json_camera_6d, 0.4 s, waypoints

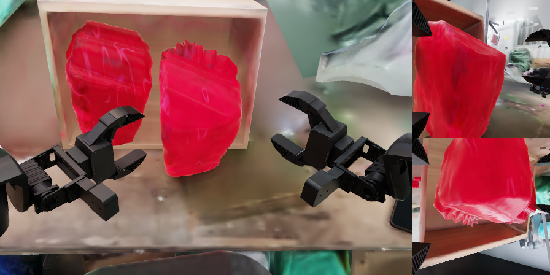R 127 -47 921, -73 -49 47, 7 -74 -67, 94. L -114 -15 932, 73 -42 54, -5 75 66, 94. Camera 857, 5 -64 -77
{"right": {"position": [0.127, -0.047, 0.921], "rotation": [-0.678, 0.455, -0.577, 0.067, -0.743, -0.666], "gripper": 0.094}, "left": {"position": [-0.114, -0.015, 0.932], "rotation": [0.679, 0.511, -0.528, -0.053, 0.751, 0.658], "gripper": 0.094}}

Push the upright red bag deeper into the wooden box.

{"right": {"position": [0.133, -0.044, 0.916], "rotation": [-0.682, 0.453, -0.575, 0.065, -0.745, -0.664], "gripper": 0.094}, "left": {"position": [-0.116, -0.009, 0.928], "rotation": [0.683, 0.509, -0.524, -0.056, 0.751, 0.658], "gripper": 0.094}}
